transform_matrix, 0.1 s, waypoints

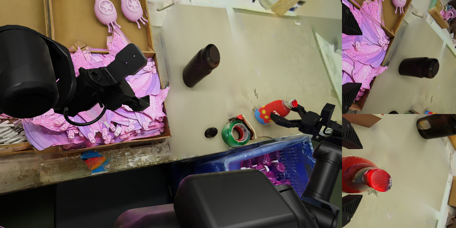R 351 -635 104, 58 40 -71, 57 -82 1, 84. L 376 38 257, 36 -56 -74, -84 -55 0, 86. Camera 152 196 859, 21 -38 -90, -9 -92 37
right matrix: 0.579 0.571 0.582 0.351 0.408 -0.821 0.400 -0.635 0.706 0.006 -0.708 0.104; gripper: 0.084
left matrix: 0.406 -0.838 0.365 0.376 -0.624 -0.546 -0.559 0.038 0.668 0.000 -0.744 0.257; gripper: 0.086

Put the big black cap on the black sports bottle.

right matrix: 0.578 0.576 0.579 0.350 0.408 -0.818 0.406 -0.635 0.707 0.001 -0.707 0.104; gripper: 0.087
left matrix: 0.408 -0.837 0.366 0.376 -0.623 -0.548 -0.559 0.037 0.668 0.000 -0.745 0.257
